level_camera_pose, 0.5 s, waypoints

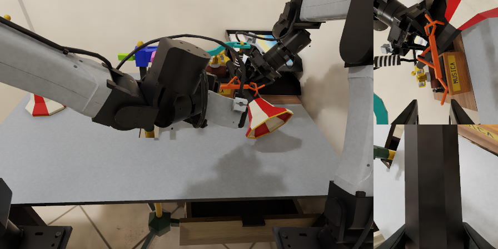R 178 343 571, -64 77 -3, 65 56 51, 44. L 68 273 419, 54 33 77, -13 94 -31, 28. Camera 465, 2 66 75, 100 -3 0
R544586393436577497565556551044 L517568355554533577487594469028

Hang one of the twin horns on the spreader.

R545588392439579492568558546039 L517568355554533577487594469029
